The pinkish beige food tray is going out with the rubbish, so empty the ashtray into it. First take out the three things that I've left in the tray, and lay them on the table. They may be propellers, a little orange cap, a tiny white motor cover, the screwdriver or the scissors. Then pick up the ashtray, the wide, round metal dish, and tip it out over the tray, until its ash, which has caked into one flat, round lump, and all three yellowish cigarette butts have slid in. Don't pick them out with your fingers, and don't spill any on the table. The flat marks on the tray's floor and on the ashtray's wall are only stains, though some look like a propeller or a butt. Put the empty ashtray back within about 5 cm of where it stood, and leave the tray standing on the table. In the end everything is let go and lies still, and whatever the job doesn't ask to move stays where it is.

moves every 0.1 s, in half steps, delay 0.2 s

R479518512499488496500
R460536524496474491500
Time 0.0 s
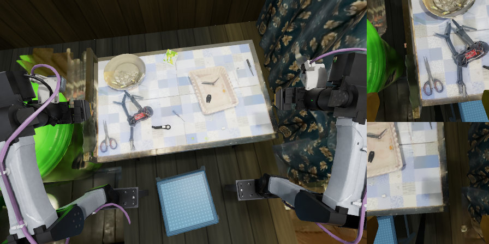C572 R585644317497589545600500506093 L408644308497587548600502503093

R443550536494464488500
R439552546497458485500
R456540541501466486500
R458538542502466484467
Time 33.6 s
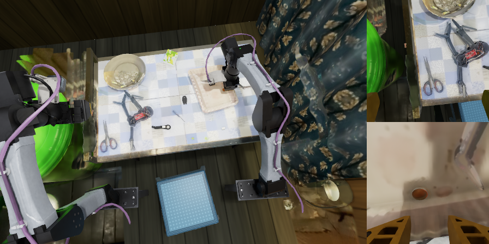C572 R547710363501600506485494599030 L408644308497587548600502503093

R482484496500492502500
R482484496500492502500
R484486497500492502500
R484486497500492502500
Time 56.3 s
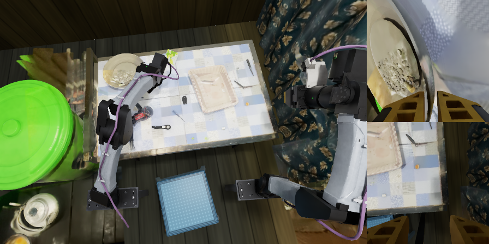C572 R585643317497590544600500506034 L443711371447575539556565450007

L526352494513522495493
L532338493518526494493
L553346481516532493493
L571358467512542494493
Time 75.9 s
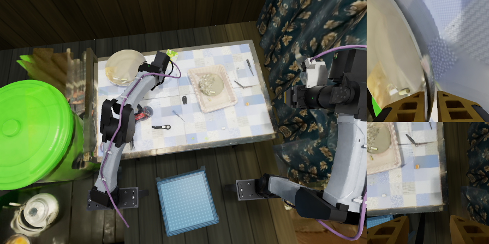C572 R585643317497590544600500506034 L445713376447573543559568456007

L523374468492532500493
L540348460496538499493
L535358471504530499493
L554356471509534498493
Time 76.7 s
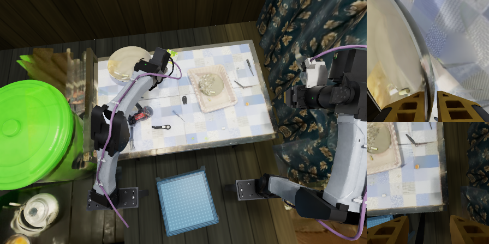C572 R585643317497590544600500506034 L452698368458578546547562438007

L565418467508528490493
L567422474511526488493
L572424471513528487493
L586422464514532485493
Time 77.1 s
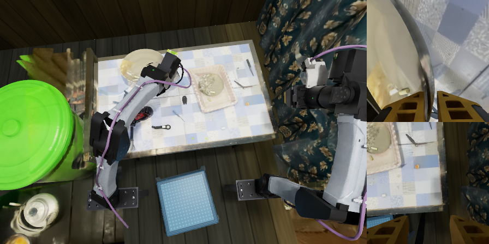C572 R585643317497590544600500506034 L465695361469581549539558428007

L574416473516528485493
L583412478518528482493
L583412478519528480493
L591416469517532479493
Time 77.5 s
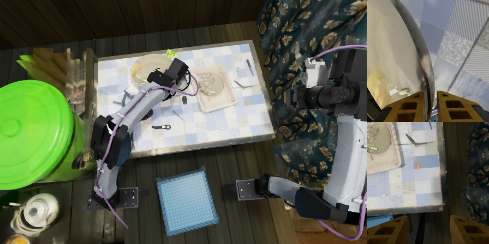C572 R585643317497590544600500506034 L474696355477584549532554422007

L573416477517526481493
L581416475517528479493
L584416474517528479493
L593414468515532477493
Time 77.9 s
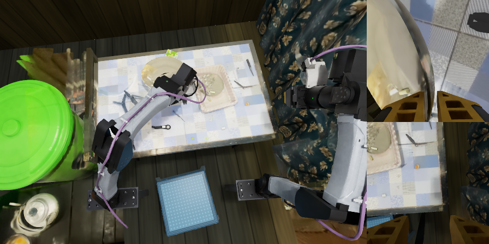C572 R585643317497590544600500506034 L484695350486585550526552419007

L577414474517528479493
L582412471515528477493
L584412472515530477493
L596410466516532475493
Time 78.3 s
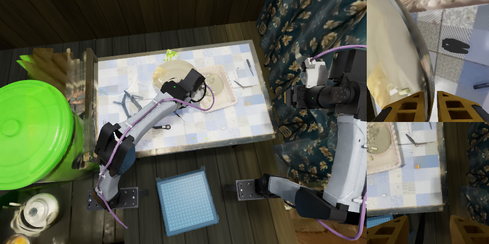C572 R585643317497590544600500506034 L495695345495586550519550416007

L581410475516528475493
L588408473516530473493
L592406473516532473493
L606406464515536471493
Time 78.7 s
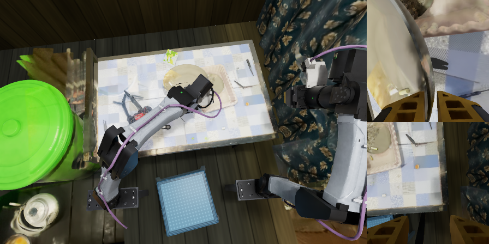C572 R585643317497590544600500506034 L503695340502587549513548413007

L593408470514530472493
L602406467513532470493
L603408470511534470493
L612410466511536468493
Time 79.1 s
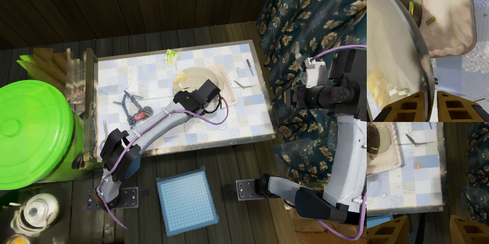C572 R585643317497590544600500506034 L512694335511587548506548412007

L594418476512530472493
L596430472510532474493
L601436471508532473493
L611436470507534469493
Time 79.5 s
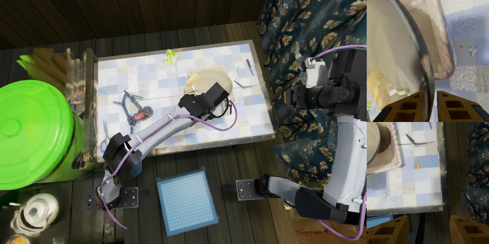C572 R585643317497590544600500506034 L524690329524586545499547412007

L610434465500536461493
L602432467492534451493
L578426483486528444493
L561420493483522439493
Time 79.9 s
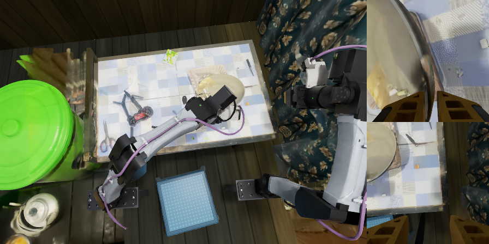C572 R585643317497590544600500506034 L534690324535586538493543410007

L542420503479514438493
L527422506477510439493
L524414501477508439493
L530400496479510436493
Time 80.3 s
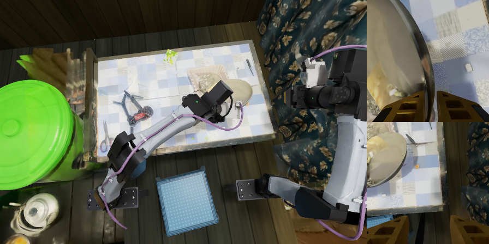C572 R585643317497590544600500506034 L538690323551582524495531405007

L526394492479510436493
L521394486475512437493
L517394487475512439493
L513390487474514441493
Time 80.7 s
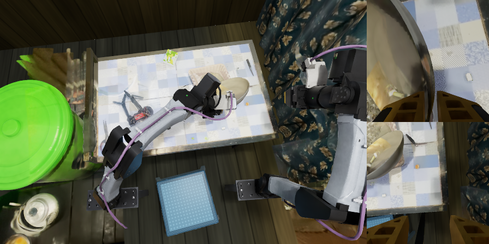C572 R585643317497590544600500506034 L537689327565574516504518402007

L507392485474514443493
L505394485474514443493
L502398484473514445493
L497402485475516445493
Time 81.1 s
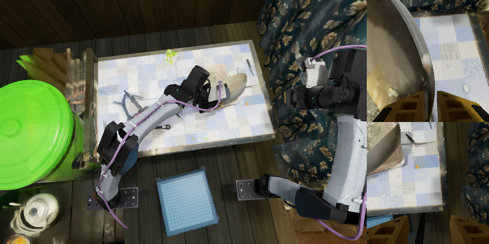C572 R585643317497590544600500506034 L535685331578562509509503400007

L493406484475516447493
L491410486475518447493
L489414487474518449493
L488418489474518449493
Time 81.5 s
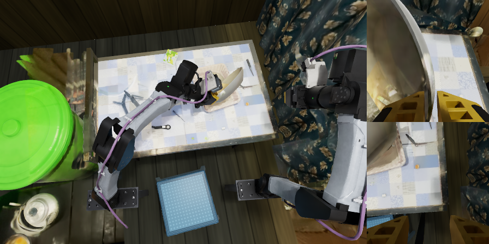C572 R585643317497590544600500506034 L533682335587549504511490401007

L487424493476518450493
L484430498479516448493
L483438504481516449493
L482442508485516449493
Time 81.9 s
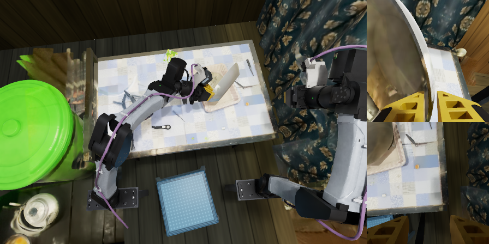C572 R585643317497590544600500506034 L528679338595531499509468406007

L490440498497518460493
L491442494500518463493
L490442490502516466493
L488444491503516468493
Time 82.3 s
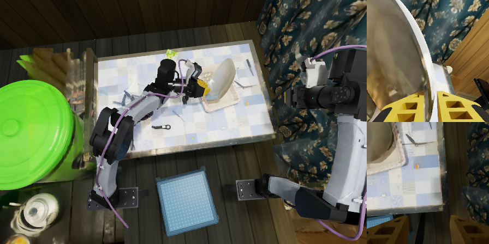C572 R585643317497590544600500506034 L524679343599514497504453412007

L488448491508514473493
L488446491512512476493
L488444489513512476493
L488450489512512476493
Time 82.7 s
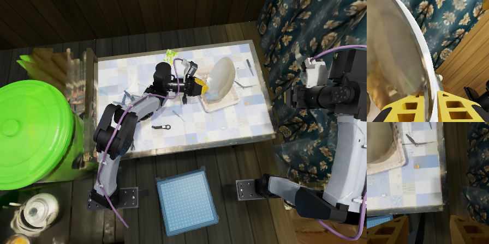C572 R585643317497590544600500506034 L523679345600504495498444417007

L485456493511510478493
L488456491513508480493
L492448490518508485493
L497442487523508487493
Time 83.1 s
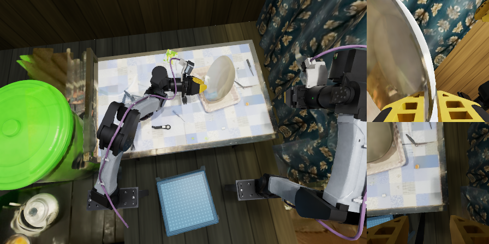C572 R585643317497590544600500506034 L521679346600496495493440420007

L499444485525508489493
L501448486525506491493
L501452488525506491493
L501452488525506491493
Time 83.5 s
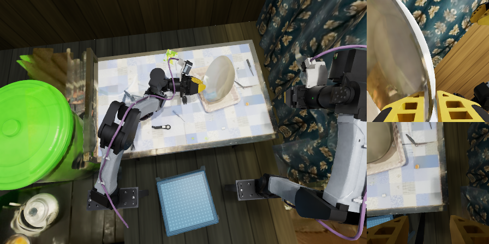C572 R585643317497590544600500506034 L520678346600494493491439422007

L500452490525506491493
L500454490525504491493
L500454490524504493493
L500456490524504493493
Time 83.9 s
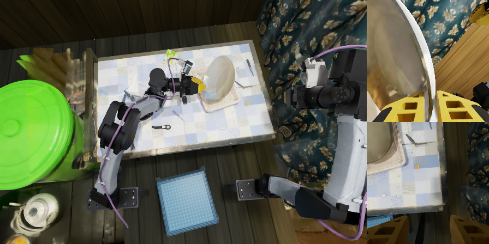C572 R585643317497590544600500506034 L520678346600493493490439421007

L500456490522504493493
L500456490522504493493
L500456490522504493493
L500456490524504493493
L500456490522504493493
L502456490522504493493
L502458492522504493493
L502458492522504493493
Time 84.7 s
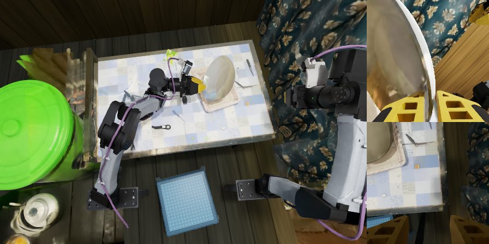C572 R585643317497590544600500506034 L520678346599493493490439421007

L502458492520504492493
L502460492520504494493
L501460494520504494493
L501462494518502494493
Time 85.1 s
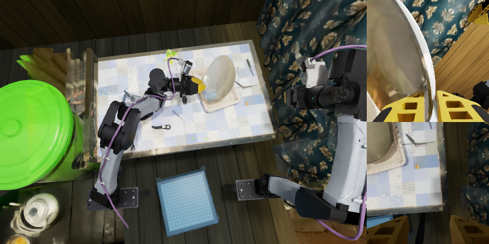C572 R585643317497590544600500506034 L520677345599493492489440420007

L501460494518502494493
L501462494518502494493
L501462494518502494493
L507432489528502502493
L511402486539502509493
L517388477549506519493
L522366466561510522493
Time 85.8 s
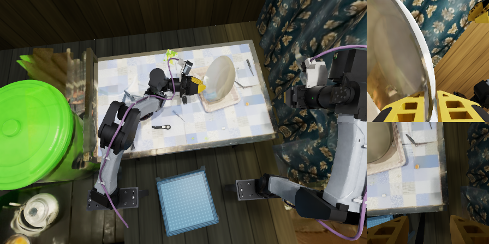C572 R585643317497590544600500506034 L520678345599493492490441420007

L523374460568514525493
L528406449565518529493
L521448443558518533493
L511474441553518538493
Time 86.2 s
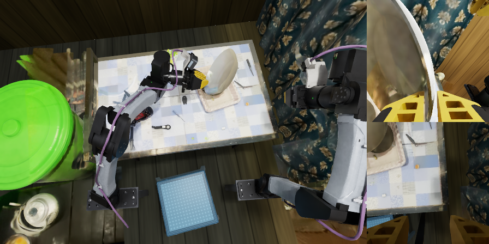C572 R585643317497590544600500506034 L522667346599509492496458410007

L499480440551520540493
L492474443553522538493
L486478444551524536493
L482492445547524537493
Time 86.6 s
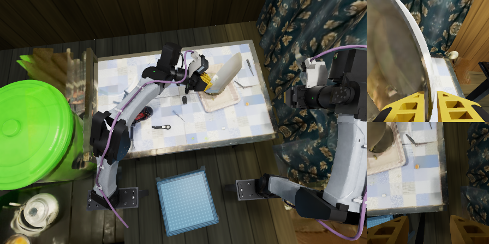C572 R585643317497590544600500506034 L525667342595531491498478403007

L476500450542520540493
L473492457542518540493
L467484464542512540493
L461472471542510540493
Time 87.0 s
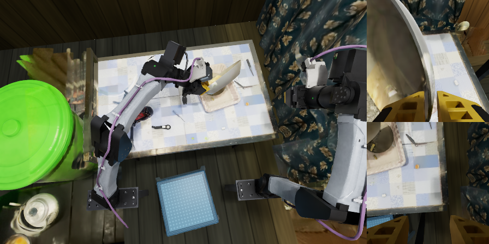C572 R585643317497590544600500506034 L523669338586550493495494400007

L454460475543504538493
L451442481545502537493
L446428486546498535493
L441432489544494534493
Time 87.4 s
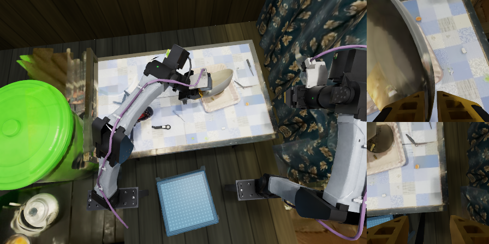C572 R585643317497590544600500506034 L516678337568573501494507400007

L436450492539488537493
L431466499534484538493
L426476508531478538493
L423476516529474535493
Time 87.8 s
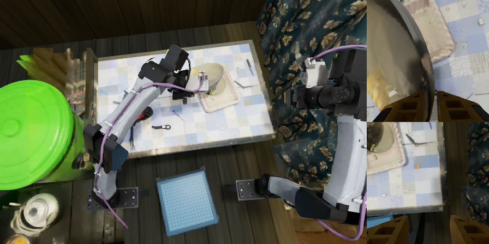C572 R585643317497590544600500506034 L507676338551584519497523403007

L421474523530470531493
L422466530532466530493
L424462536535462528493
L425460543537460527493
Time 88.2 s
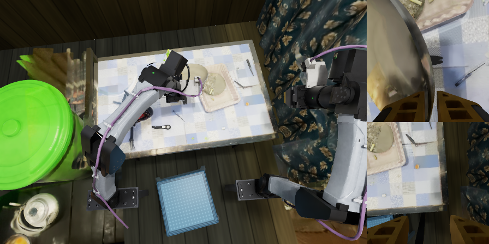C572 R585643317497590544600500506034 L497683340530591528502528404007

L420460548536458524493
L415464551534456522493
L433456542530466513493
L433464544528464512493
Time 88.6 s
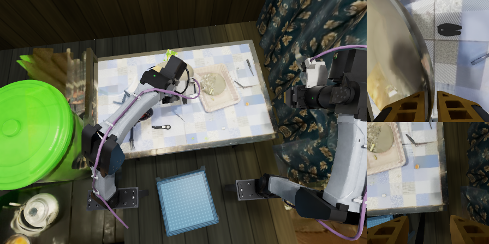C572 R585643317497590544600500506034 L484688345505592539513539409007

L431474544526462512493
L442478538522466511493
L433492542520462513493
L428506547517458514493
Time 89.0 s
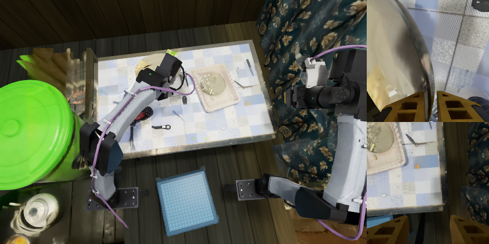C572 R585643317497590544600500506034 L475687351491588547525548416007

L439508542515464514493
L434504547517462514493
L433490553524460513493
L444478551524464512493
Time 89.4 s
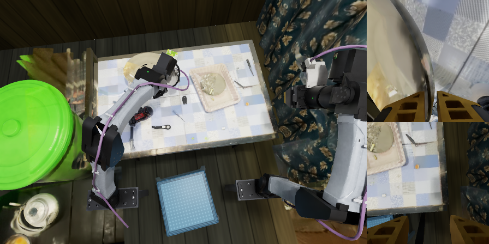C572 R585643317497590544600500506034 L464694356477586546536551422007

L439486554524460512494
L437496554524458513493
L448494540520466513493
L446508533518464512493
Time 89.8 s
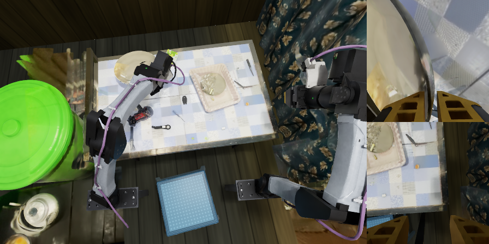C572 R585643317497590544600500506034 L457697361467583545545556430007

L447514533518464512493
L460500530518472510493
L461504528516472510494
L464500523516474510494
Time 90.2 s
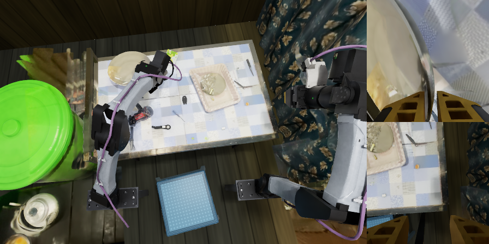C572 R585643317497590544600500506034 L449705367456580542554561442007

L472494524516478510494
L476496515512484511493
L481494512510490510494
L485492511510492508493
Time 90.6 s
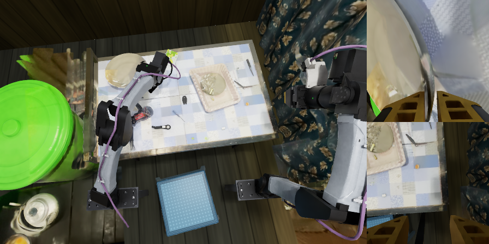C572 R585643317497590544600500506034 L446711370451578539559563449007

L488498510508494508493
L486502507506496508493
L487500503504496509494
L486504499502496509493
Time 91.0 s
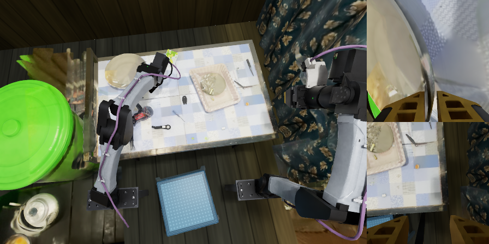C572 R585643317497590544600500506034 L445712371450577540560564453007

L484508497502498511494
L485514495500498510494
L485516493500498510494
L488514489496498509494
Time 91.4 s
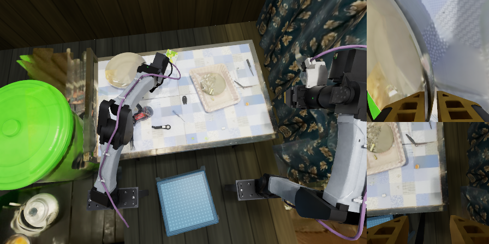C572 R585643317497590544600500506034 L445713372450576542561565455007

L489514487494498507494
L491514486494500507494
L489514485492500506494
L491514486492500506494
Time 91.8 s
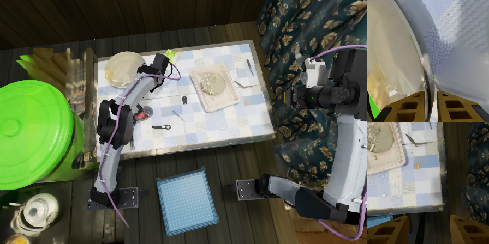C572 R585643317497590544600500506034 L445713373449574543560567456007

L491514486492500506494
L491514486492500506494
L491514486492500506494
L491514484492500506494
L491514486492500506493
L491514484492500506494
L493514484491500504494
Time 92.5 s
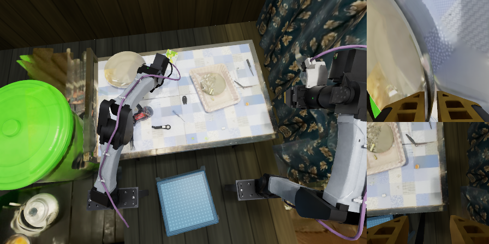C572 R585643317497590544600500506034 L444713373448574543560568457007

L493514484491500504494
L493514484491500504532
L493512484491500504532
L493512484491500504523
